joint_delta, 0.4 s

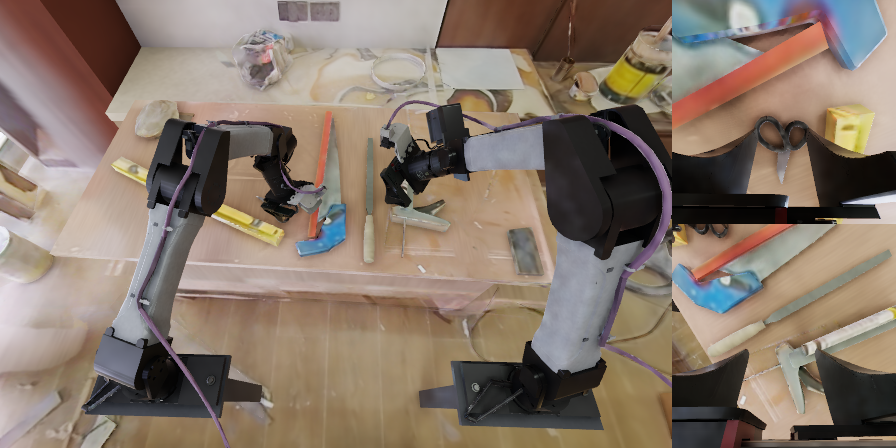R joints 15 122 73 -7 -29 -35, 437 -126 132, 34 59 -73, 86 -51 -2, 86. L joints -17 156 115 -57 20 104, 431 154 18, -23 -30 -93, -87 49 6, 62. Camera -29 2 759, 49 2 -87, 2 -100 -1

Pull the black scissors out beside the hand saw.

R500500500500500500501 L497501508508507508459
